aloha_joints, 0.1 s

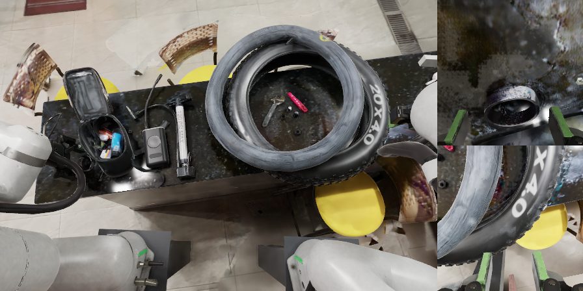R joints -12 -38 -11 -153 -4 124 -17, 356 -452 295, 17 0 -99, -1 -100 0, 44. L joints 6 4 30 -158 -33 152 -33, 293 494 28, 4 -24 -97, 98 19 0, 82. Camera 67 -5 907, 33 3 -94, 4 -100 -1
[0.099, 0.076, 0.518, -2.763, -0.572, 2.651, -0.571, 0.90, -0.212, -0.666, -0.195, -2.668, -0.073, 2.171, -0.296, 0.49]

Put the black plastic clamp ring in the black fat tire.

[0.096, 0.118, 0.495, -2.750, -0.646, 2.666, -0.528, 0.90, -0.212, -0.666, -0.195, -2.668, -0.073, 2.171, -0.296, 0.49]
